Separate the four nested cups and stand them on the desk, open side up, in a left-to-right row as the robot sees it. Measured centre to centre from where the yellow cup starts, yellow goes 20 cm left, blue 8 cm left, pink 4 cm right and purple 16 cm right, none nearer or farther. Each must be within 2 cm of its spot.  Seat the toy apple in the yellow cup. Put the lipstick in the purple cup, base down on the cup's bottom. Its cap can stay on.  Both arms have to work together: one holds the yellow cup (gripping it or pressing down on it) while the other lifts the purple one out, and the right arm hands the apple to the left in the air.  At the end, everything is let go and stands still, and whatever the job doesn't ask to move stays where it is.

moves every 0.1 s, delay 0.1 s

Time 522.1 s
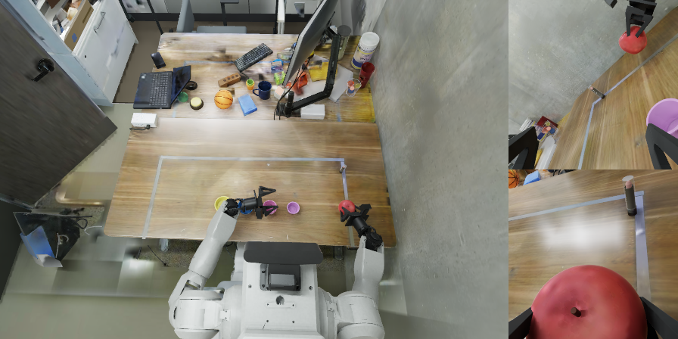C567 R607830342472543586594532514069e588810192 L523812345598499519513577437088e428814234

R466490504504494504490
R466490504504494504490
R467490504504495504490
R467489505504495503490
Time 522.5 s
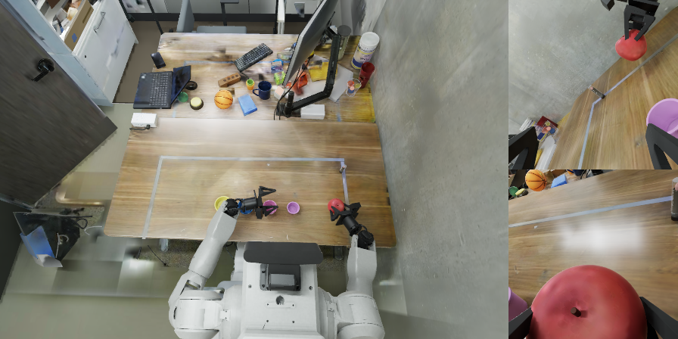C567 R593827343463537585590537524069e585810192 L523812345598499519513577437088e428814234

R466489505504494504490
R467489505505494504490
R468489506505495503490
R467490505504494503490
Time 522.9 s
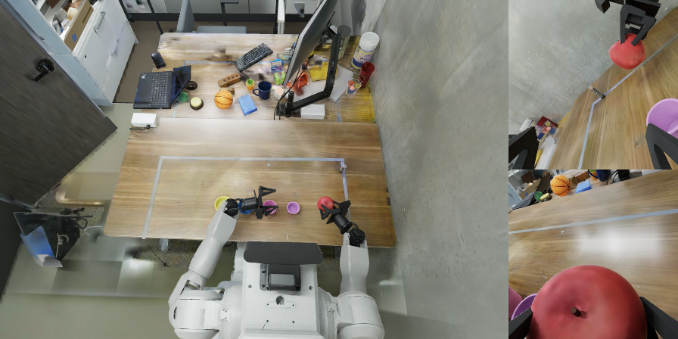C567 R579824345454531583586540533069e583811194 L523812345598499519513577437088e428814234

R466489505504494504490
R468489505505495504490
R468490505505495504490
R466491505504494503490
